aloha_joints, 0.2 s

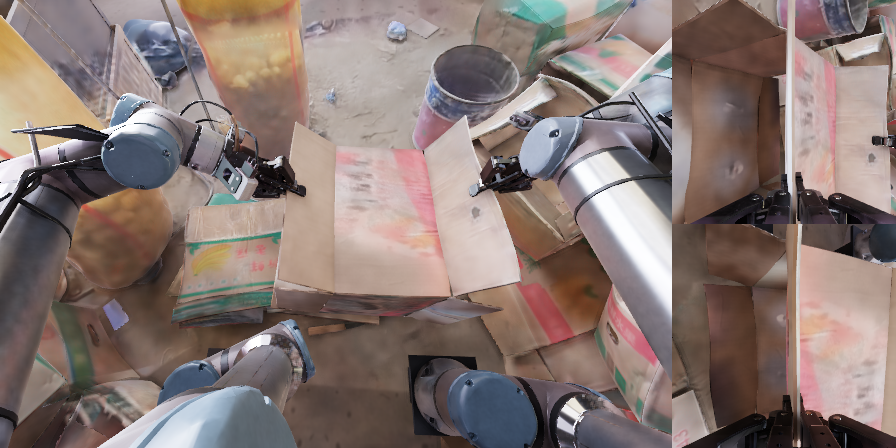R joints -96 -82 -114 -78 123 -6, 404 -283 441, 1 54 -84, 1 84 54, 4. L joints -63 -78 -119 -102 47 215, 390 96 441, -2 -77 -64, 8 -64 77, 5. Camera 82 0 945, 42 3 -91, 3 -100 -1
[-1.107, -1.362, -2.072, -1.789, 0.818, 3.757, 0.06, -1.679, -1.432, -1.986, -1.357, 2.141, -0.104, 0.05]

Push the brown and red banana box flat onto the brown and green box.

[-1.106, -1.313, -2.057, -1.795, 0.845, 3.713, 0.00, -1.634, -1.401, -1.945, -1.401, 2.101, -0.073, 0.00]
